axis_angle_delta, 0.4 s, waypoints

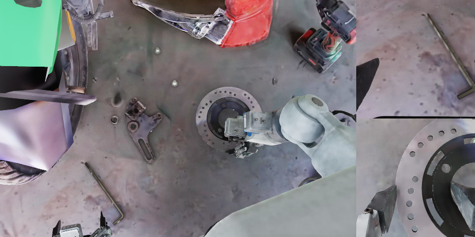R 266 -129 51, 17 39 -90, 92 -40 0, 60. L 211 283 101, 70 -11 -71, -15 -99 1, 100. Camera 117 67 1201, 21 -8 -97, -35 -94 0

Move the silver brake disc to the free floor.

right position: 0.2 -6.2 -0.7; rotation: -0.05 0.09 -0.99 6.2; gripper: 4.5
left position: 0.0 0.0 0.0; rotation: -0.62 0.22 0.75 0.1; gripper: 10.1
